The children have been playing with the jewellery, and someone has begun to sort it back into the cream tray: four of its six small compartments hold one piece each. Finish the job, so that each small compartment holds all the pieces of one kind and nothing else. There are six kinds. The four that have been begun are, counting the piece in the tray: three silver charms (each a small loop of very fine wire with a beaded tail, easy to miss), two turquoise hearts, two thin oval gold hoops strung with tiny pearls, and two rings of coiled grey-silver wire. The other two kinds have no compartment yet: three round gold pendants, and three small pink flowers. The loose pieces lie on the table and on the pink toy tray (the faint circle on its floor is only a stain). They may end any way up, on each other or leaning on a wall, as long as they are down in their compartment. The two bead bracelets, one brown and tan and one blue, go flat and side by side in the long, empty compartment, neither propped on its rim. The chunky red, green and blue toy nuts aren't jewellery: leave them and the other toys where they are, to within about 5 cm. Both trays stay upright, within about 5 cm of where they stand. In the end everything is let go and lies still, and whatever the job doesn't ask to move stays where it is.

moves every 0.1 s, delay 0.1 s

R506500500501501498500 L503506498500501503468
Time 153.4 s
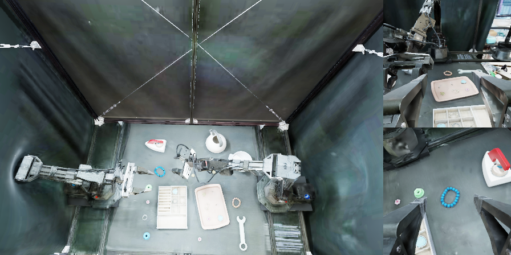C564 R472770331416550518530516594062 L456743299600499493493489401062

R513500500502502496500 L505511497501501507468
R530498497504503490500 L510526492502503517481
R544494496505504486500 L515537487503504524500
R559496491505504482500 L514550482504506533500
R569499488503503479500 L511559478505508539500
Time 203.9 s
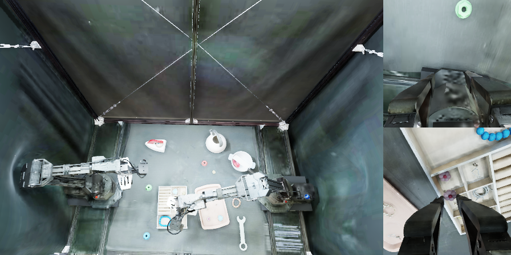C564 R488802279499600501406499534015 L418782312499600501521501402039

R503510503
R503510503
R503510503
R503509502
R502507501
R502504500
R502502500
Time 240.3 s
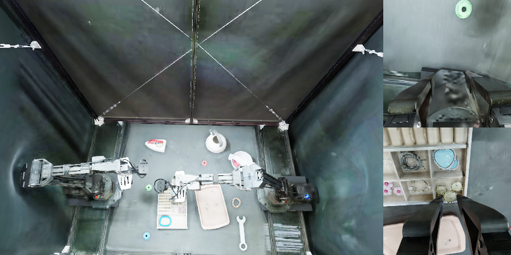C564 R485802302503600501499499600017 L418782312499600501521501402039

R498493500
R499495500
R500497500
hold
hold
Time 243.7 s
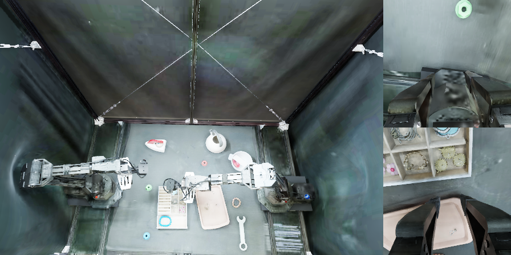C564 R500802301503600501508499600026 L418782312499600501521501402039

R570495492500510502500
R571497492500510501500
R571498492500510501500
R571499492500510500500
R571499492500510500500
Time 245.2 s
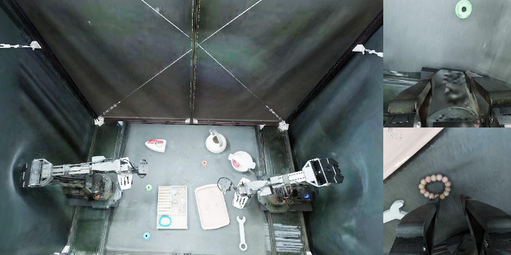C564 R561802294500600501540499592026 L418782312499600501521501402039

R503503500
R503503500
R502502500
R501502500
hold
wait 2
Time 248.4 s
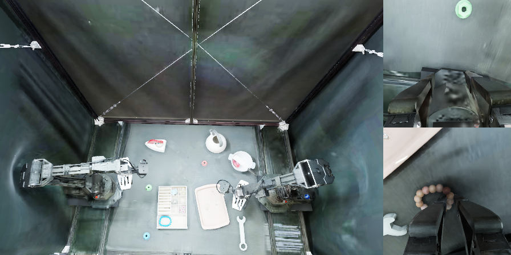C564 R562811293501600501540499592008 L418782312499600501521501402039

R498468499
R493452498500498501492
R478453493500489502492
R466461489500481502492
R448476483500469502492
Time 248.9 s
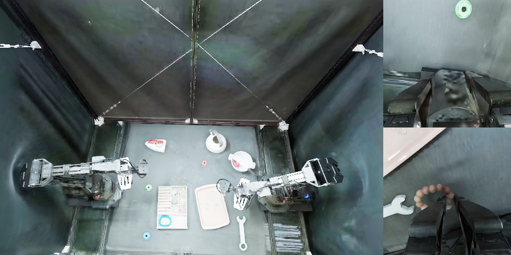C564 R559798292503600501533498594008 L418782312499600501521501402039

R436487479499461501492
R428494476499457501492
R425495475499457502492
R425495475499457502492
R425495475499457502492
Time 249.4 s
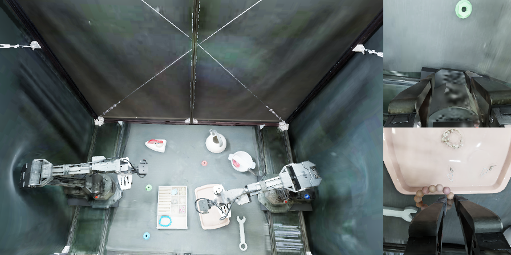C564 R532795282503600502471499596008 L418782312499600501521501402039

R425494475499457502492
R425493475499457503492
R426492474499457503492
R426491474499457503492
R429490475499458503492
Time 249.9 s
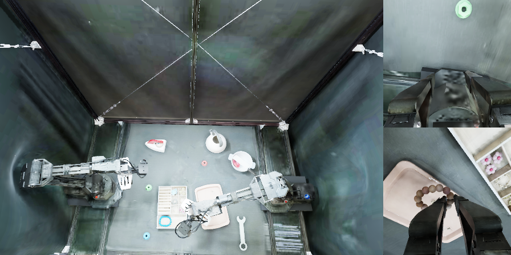C564 R502797271503600502416501555008 L418782312499600501521501402039

R432489477499461503492
R448487483499471503492
R463486488499480503492
R479484493498490504493
R489484497498496503493
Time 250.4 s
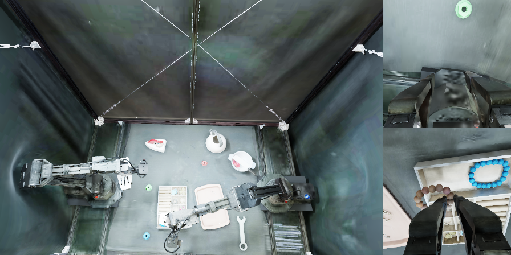C564 R481799263503600503401503511008 L418782312499600501521501402039

R493483498498499504493
R495484498499499503493
R495484499499499504493
R495484499499499504493
R496486499499500503493
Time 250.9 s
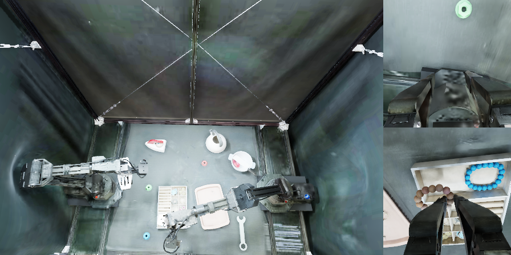C564 R480799262503600503400502509008 L418782312499600501521501402039

R496486499499500503493
R497488499
R498491500
R499495500
R499498500
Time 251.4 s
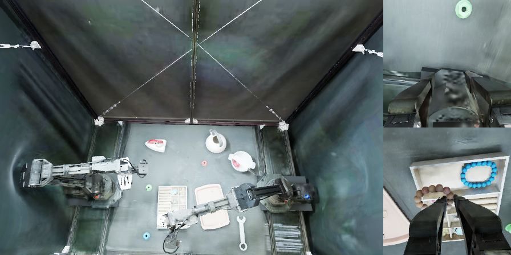C564 R479795262500600502400500508008 L418782312499600501521501402039

hold
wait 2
R500508500
R500516500
R501525500
R502533500
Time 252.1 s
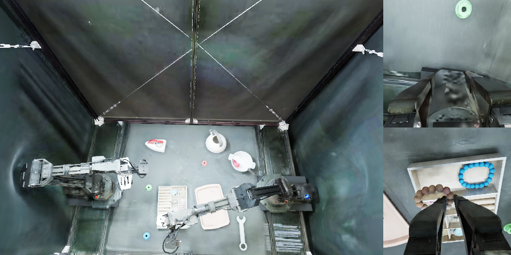C564 R478796262498600501400498508008 L418782312499600501521501402039

R503536500
R504539501
R506535501500501497493
R506530502501501497493
R506522502501501497493
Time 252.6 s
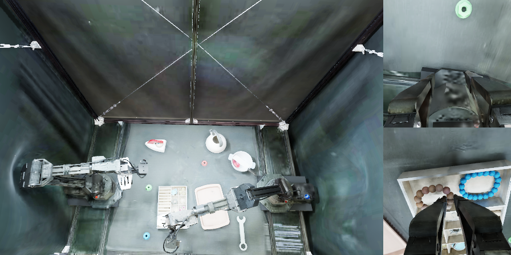C564 R477805261496600501400496508008 L418782312499600501521501402039

R506518502501501497493
R506516502501501496493
R506515502501501496493
R505515502501501497493
R504513501
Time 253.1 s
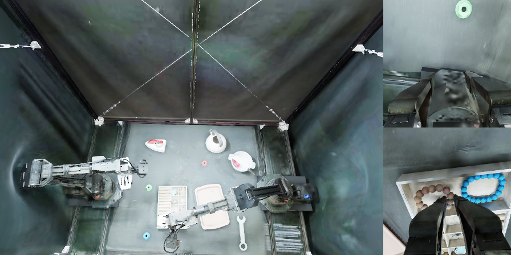C564 R477807262497600501400497508008 L418782312499600501521501402039

R504511502
R503508501
R502505501
R502503501
hold
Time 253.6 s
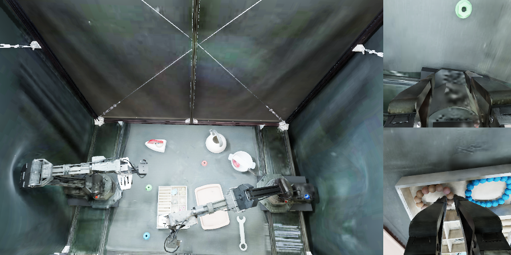C564 R478810262499600501400499509008 L418782312499600501521501402039

hold
hold
hold
R499498500
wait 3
R499498500
hold
R499498500500500500514
R499498500500500500509
R499491499500499500506
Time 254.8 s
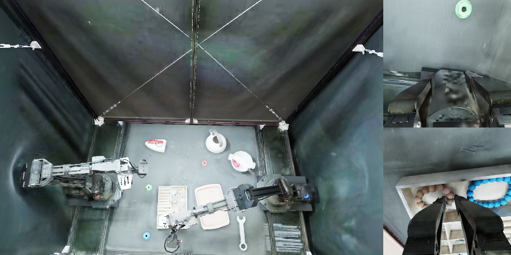C564 R479810262500600502400499509013 L418782312499600501521501402039

R499484499
R499477500
R498470500
R501474501
R504481502499499501500
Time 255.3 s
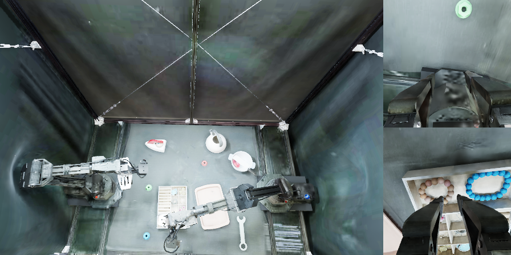C564 R479805262501600502400501509017 L418782312499600501521501402039

R521487509499496501500
R538494517500494500500
R553494525500492501500
R562496531500492501500
R567498534500492500500
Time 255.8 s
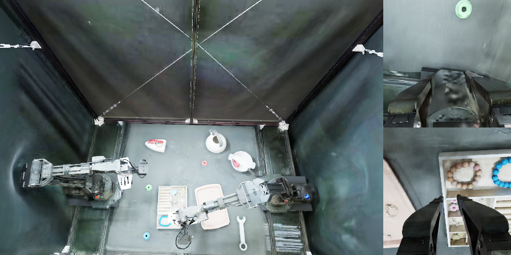C564 R493801267501600502400501501017 L418782312499600501521501402039

R568499534500491500500
R562504531500492500500
R555507527500493500500
R539511518500496499500
R524512511500497498500
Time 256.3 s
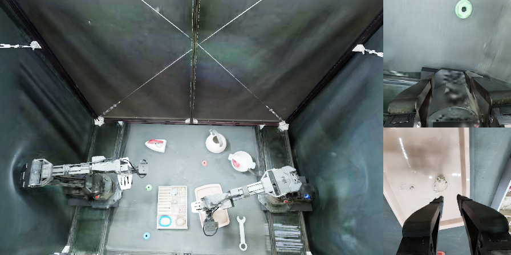C564 R518800279499600501401499489017 L418782312499600501521501402039

R513510506
R508508504
R506505503
R505505502
R506505503
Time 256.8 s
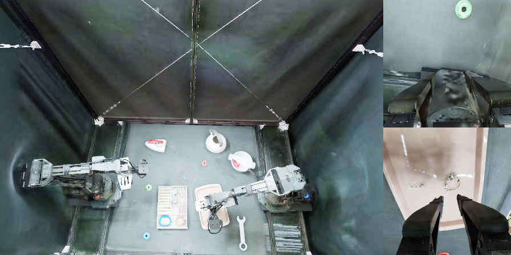C564 R522802281499600501401499487017 L418782312499600501521501402039

R505505502
R504504502
R502503501
R501503501
R501502500
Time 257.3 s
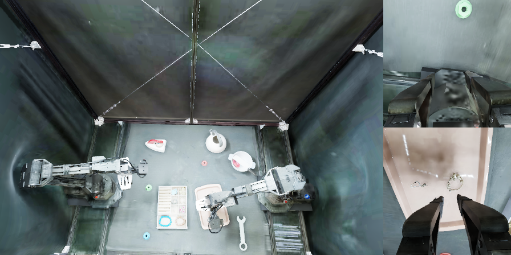C564 R523802281500600501401500487017 L418782312499600501521501402039

hold
R501502500
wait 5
R500509499
R500517500
R501520500
R501519500
R500514500
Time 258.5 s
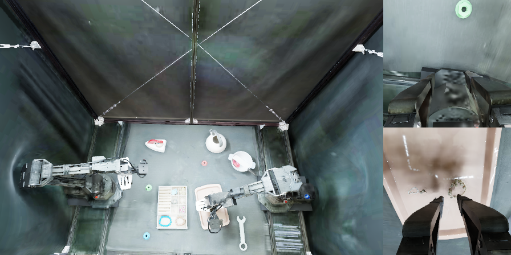C564 R523808281500600501401501487017 L418782312499600501521501402039

R500510500
R500505500
R500502500
R501502500
hold
R501502500
R501502500
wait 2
R501502500500500500484
